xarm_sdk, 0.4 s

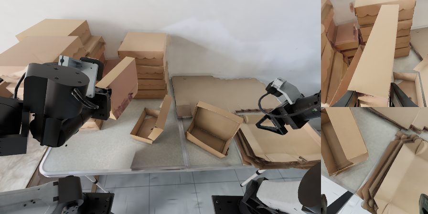R 216 -346 211, 40 28 -87, 56 -83 -1, 95. L 217 164 325, 94 -5 -33, -10 -99 -13, 32. Camera -82 -12 572, 69 4 -72, 3 -100 -3
right.set_servo_cartesian([216.2, -346.0, 211.0, -179.1, -29.1, 33.5])
right.set_gripper_position(819)
left.set_servo_cartesian([217.2, 163.7, 325.4, -158.5, -69.1, -25.9])
left.set_gripper_position(276)

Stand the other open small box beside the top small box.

right.set_servo_cartesian([216.1, -346.0, 210.9, -179.2, -29.0, 33.5])
right.set_gripper_position(813)
left.set_servo_cartesian([211.2, 167.3, 274.0, -146.7, -68.4, -32.9])
left.set_gripper_position(253)
